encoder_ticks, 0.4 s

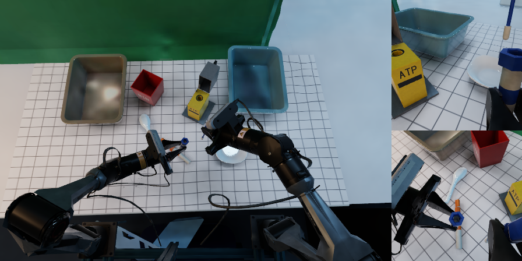R joints 20 73 -62 35 43 -36, 295 -81 255, 46 61 -64, 71 -69 -15, 15. L joints -26 95 -32 51 -53 -24, 275 2 139, 37 -89 -26, -92 -39 0, 16. Camera 73 -32 878, 33 -2 -94, -3 -100 1
2278,2883,1347,2445,2533,1641,15,1750,3125,1681,2631,1447,1780,16

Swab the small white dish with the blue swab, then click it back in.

2298,2931,1246,2525,2613,1573,0,1750,3125,1681,2631,1447,1780,0
